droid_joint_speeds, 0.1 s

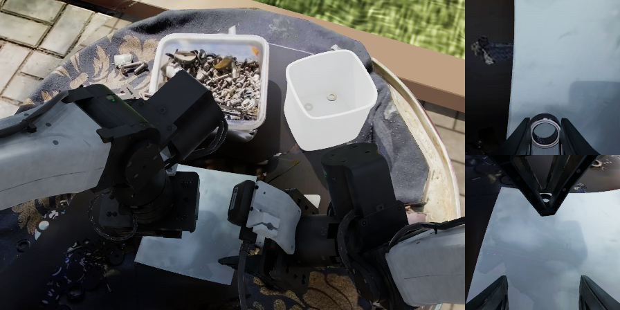R joints 27 111 41 26 -44 -39, 299 -25 16, 15 85 -50, 99 -12 8, 50. L joints -39 116 81 -48 -2 -39, 313 61 23, 12 -6 -99, 0 -100 6, 21. Camera 14 -54 699, 51 5 -86, 8 -100 -1

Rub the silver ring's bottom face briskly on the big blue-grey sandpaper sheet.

[0.00, 0.09, -0.03, 0.04, -0.02, -0.03, 0.49, 0.01, 0.00, -0.02, 0.01, 0.03, 0.00, 0.84]
